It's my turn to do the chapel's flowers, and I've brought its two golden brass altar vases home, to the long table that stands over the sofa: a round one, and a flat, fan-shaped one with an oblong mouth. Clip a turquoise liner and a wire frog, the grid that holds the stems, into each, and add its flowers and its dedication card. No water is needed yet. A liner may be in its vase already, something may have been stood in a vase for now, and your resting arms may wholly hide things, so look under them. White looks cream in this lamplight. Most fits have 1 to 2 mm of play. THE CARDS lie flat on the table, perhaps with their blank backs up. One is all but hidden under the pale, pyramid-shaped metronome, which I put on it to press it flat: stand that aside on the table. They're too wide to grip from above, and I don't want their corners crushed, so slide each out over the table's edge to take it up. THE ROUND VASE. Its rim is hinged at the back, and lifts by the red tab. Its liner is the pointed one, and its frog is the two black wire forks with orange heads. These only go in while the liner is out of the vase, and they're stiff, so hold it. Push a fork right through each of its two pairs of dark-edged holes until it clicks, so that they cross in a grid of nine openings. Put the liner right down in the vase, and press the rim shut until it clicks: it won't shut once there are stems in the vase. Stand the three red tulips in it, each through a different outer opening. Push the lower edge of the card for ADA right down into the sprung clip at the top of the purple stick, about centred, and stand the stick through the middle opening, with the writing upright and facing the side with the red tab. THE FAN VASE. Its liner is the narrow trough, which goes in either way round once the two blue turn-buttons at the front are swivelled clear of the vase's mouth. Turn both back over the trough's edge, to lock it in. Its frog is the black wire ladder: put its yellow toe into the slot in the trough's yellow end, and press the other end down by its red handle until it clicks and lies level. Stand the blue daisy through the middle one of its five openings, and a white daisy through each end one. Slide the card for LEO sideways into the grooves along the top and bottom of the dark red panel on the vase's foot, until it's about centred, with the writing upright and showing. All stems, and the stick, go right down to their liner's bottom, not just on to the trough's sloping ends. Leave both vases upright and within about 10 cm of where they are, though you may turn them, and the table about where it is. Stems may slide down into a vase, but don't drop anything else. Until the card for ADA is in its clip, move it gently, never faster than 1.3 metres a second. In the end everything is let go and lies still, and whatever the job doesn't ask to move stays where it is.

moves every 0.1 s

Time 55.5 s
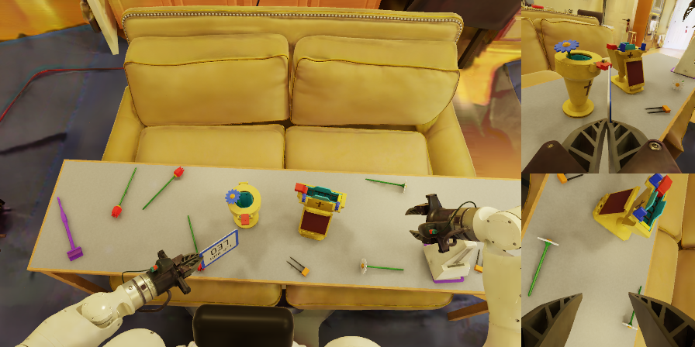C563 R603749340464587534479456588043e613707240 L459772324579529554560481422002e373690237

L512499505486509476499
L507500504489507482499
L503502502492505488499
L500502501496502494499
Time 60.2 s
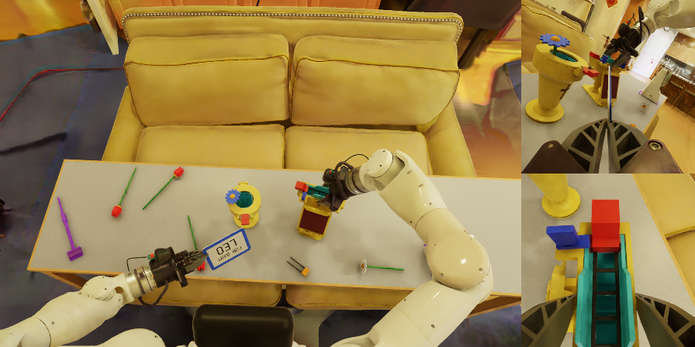C563 R548780375454587519537500593048e596683290 L462772325589516543545456422002e372696250

R499497499500524501490e522508476
R496497499501524502490
R494497498501521501490
R495497497500519501490
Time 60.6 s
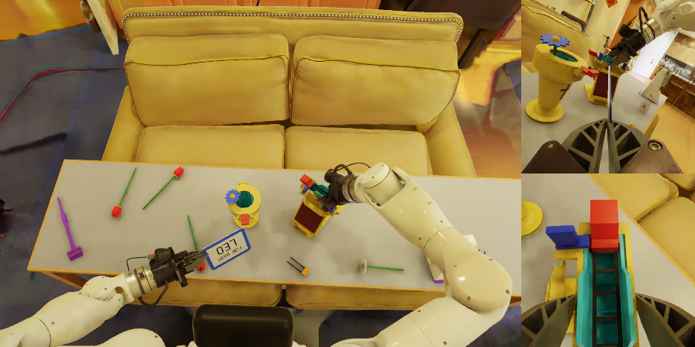C563 R549780375464587534567500574048e602686282 L462772325589516543545456422002e372696250

R494499498500510501490
R495501499
R496501500500499501519
R496501499500499501519
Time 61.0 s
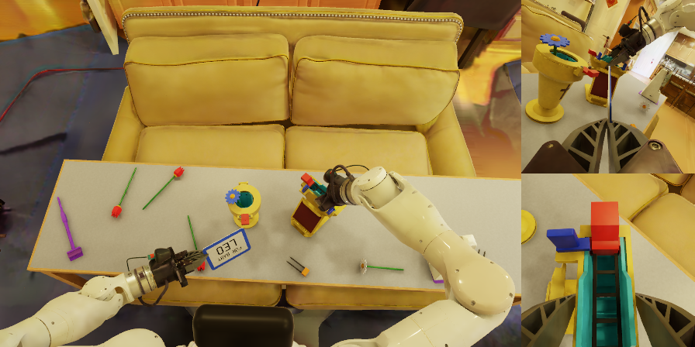C563 R548780375465586536571500570057e603687281 L462772325589516543545456422002e372696250

R497501498500499500515
R499501498
R498501498
R498500498
R499500498
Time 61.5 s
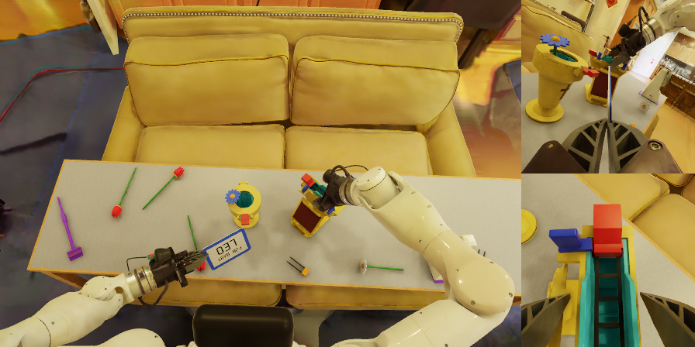C563 R548781375465586536571500570065e603687281 L462772325589516543545456422002e372697250

hold
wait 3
R503493497 L505500502497496494499
R506485494 L511499503493492488499
R511469487501502503500 L526501504488488481499
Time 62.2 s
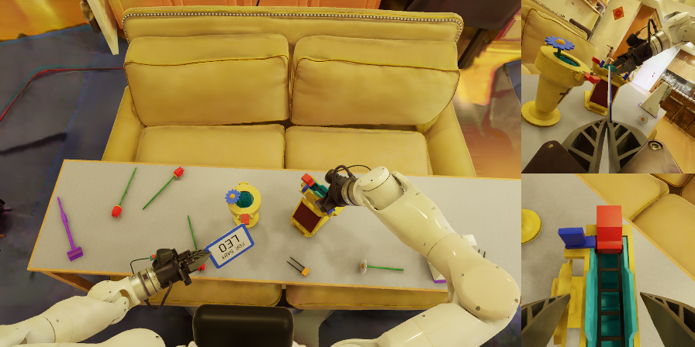C563 R550776372464586536571500570065e605687276 L465771327586508550545445430002e373700255

R513457480501502505500 L538499507486485475499
R505457472503509517461 L550499505485487472499
R495462466505515529461 L554500507486489471499
R495476463504517533475 L556498508488490470499
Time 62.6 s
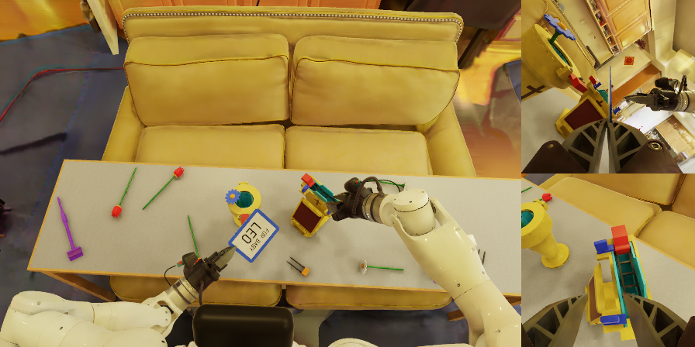C563 R551760360447571547579519559030e612695252 L485769330573487567528416453002e380717273

R494481466505517533493 L554498509490491469499e537573514
R494492465504517532500 L544498508492492470499e538570493
R493499464504517533500 L531499511493492472499
R490506464503516533500e485505446 L518500508495495479499
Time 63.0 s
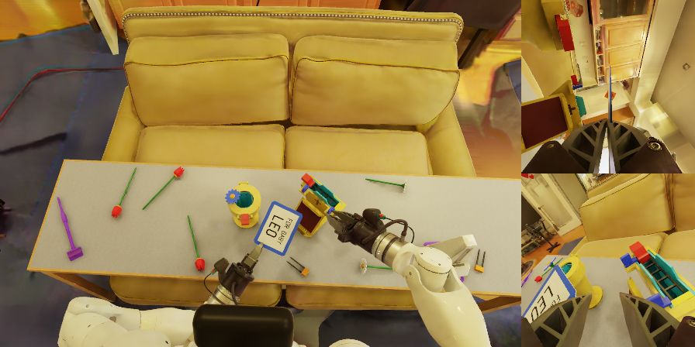C563 R548755347436535568574551543026e609708223 L503768332557470576494406467002e395742273

R487511464502516533500e488494461 L509501505497496485499
R484518462502516533500 L502502504499498493499e510515486
R481520462502517534500 L501502502e503506489
R476523463501516534500 L497502503
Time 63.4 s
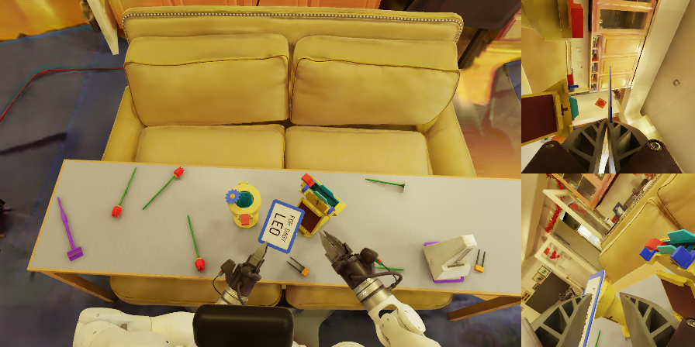C563 R541759334446498584551579534026e603712212 L505768333552466578486406469002e400749269

R474523465502516533500e483546493 L498501501
R469524468502517534500 L498501501
R465524469502517536500 L498501501
R457522477501510523500
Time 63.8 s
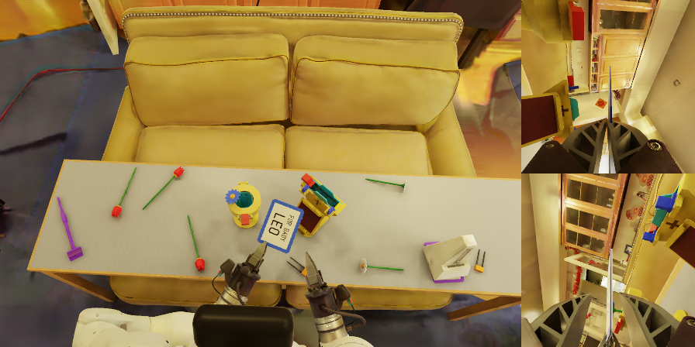C563 R528767322473473593518593532026e586734204 L505768333552466578486406469002e400749269

R453522483500505510500 Le500502493
R461514495500502504500e462525492 Le500503491
R470509504e471518496 L499501501
R488505506
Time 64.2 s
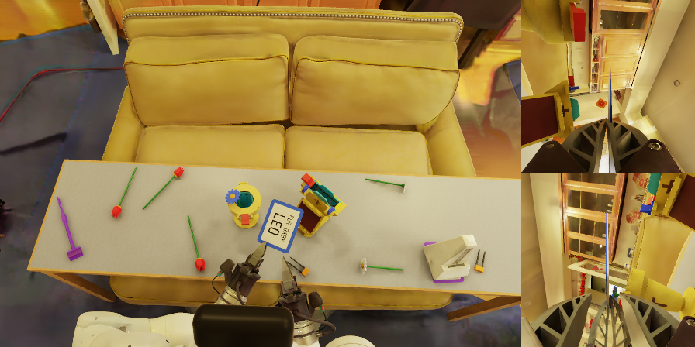C563 R513771321478471593513594532026e572745202 L504768334552466578486406469002e400749267

R497503501
R500503500
R500503500
R500503500
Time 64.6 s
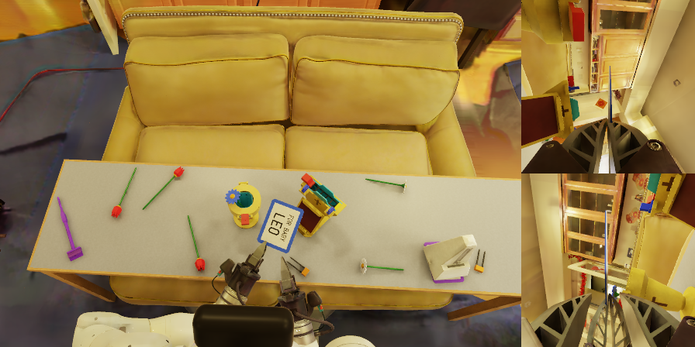C563 R513771321478471593513594532026e571745202 L504768334552466578486406469002e400749267

R500503500
R500502500
hold
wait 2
R498498508
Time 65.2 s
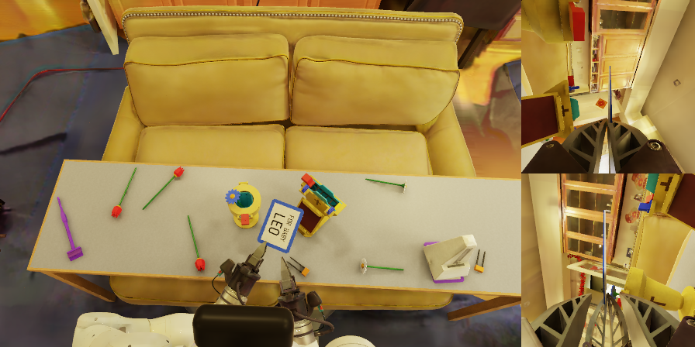C563 R513772321478472593513594531026e571746202 L505768334552466578486406469002e400749267

R496495516
R495491521
R494490521501500500500
R495492515
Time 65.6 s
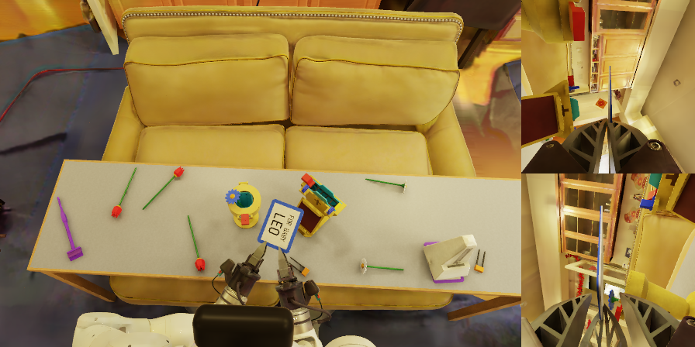C563 R511770329478472593514594531026e570748205 L505768334552466578486406469002e400749267

R497494510e494504501
R498496505500500500474e495501498
R502497502500501500474
R501498500500501500488
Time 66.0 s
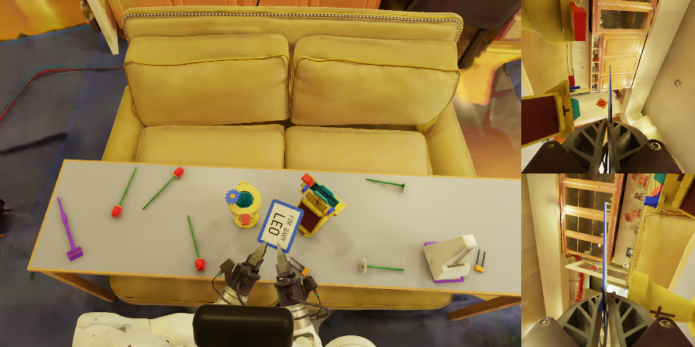C563 R510769331477472593514594531002e569749206 L505769334552466578486406469002e400749267

hold
hold
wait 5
L499500500500500500514
L499500500500500500514
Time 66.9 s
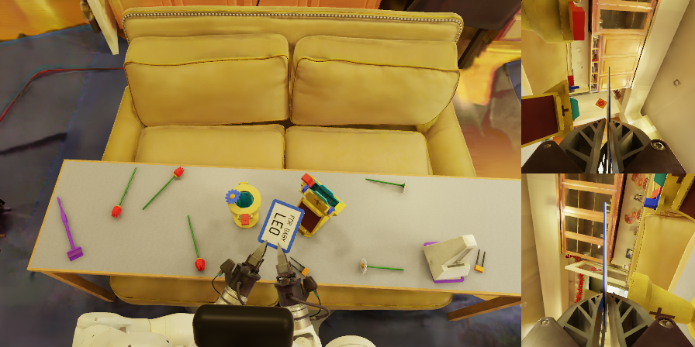C563 R511769331478472594514594531002e568749205 L505768333552466578486406469010e400749267

L500500500500500500510
hold
hold
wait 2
L495504493
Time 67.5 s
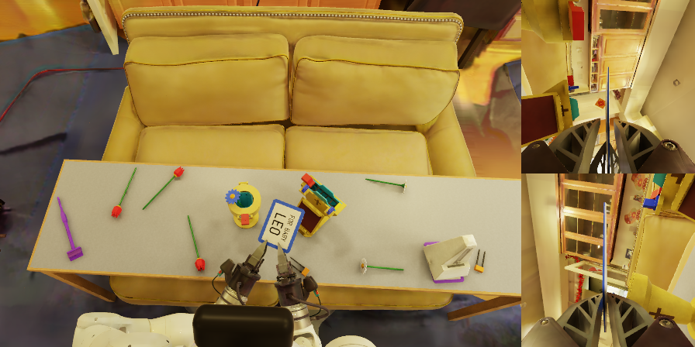C563 R511769331478472594514594531003e568749205 L505768333552466578486406469015e400749267

L491506486
L480510478501502508500
L472512472503504515500
L461503484506506525529e456450489
